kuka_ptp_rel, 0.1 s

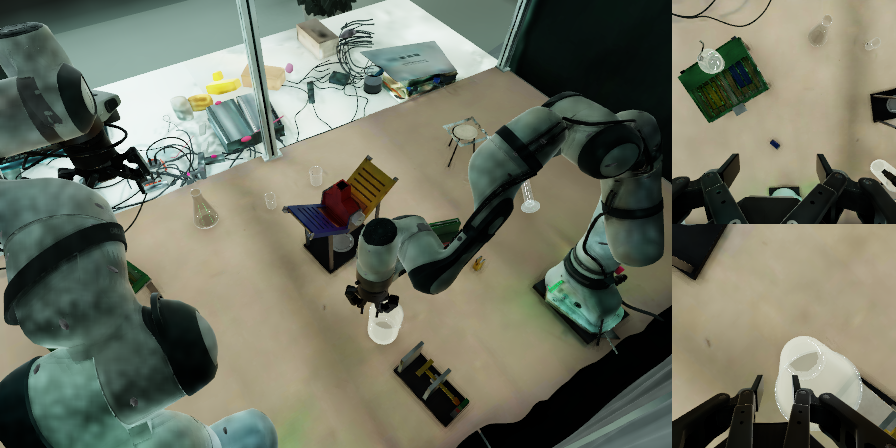R joints 46 28 27 -111 -17 136 125, 195 64 111, -1 0 -100, -70 -72 1, 36. L joints -1 -5 -4 -92 0 85 -1, 514 494 498, -6 0 -100, -4 -100 0, 88. Camera -189 381 1154, 52 -29 -80, -49 -87 0

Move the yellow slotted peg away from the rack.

R: PTP_REL {A1 0.00, A2 0.05, A3 -0.02, A4 0.08, A5 -0.02, A6 -0.01, A7 -0.02}
R: GRIP(35.9)
